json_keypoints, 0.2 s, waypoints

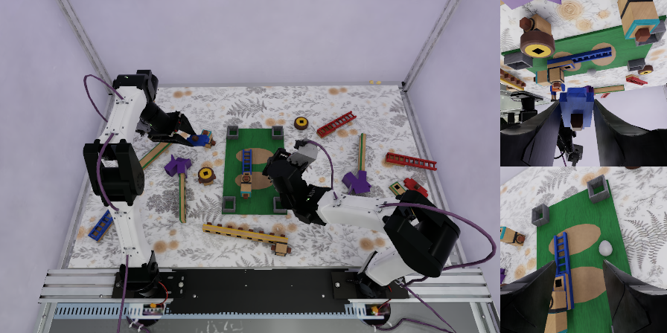R 327 -59 132, 95 3 -32, -11 -90 -43, 49. L 395 207 150, 0 -42 -91, 96 -24 11, 33. Camera -169 11 944, 51 1 -86, 1 -100 -1
{"right": {"points": [213.2, -63.2, 170.1, 330.8, -28.3, 146.9, 323.0, -90.1, 117.2]}, "left": {"points": [395.6, 257.8, 258.9, 420.9, 200.9, 152.9, 369.7, 213.7, 147.1]}}

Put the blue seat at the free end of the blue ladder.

{"right": {"points": [226.0, -15.4, 173.9, 347.2, 13.9, 167.2, 339.2, -42.9, 129.1]}, "left": {"points": [415.3, 233.2, 250.6, 426.3, 166.1, 151.2, 406.6, 168.9, 149.2]}}
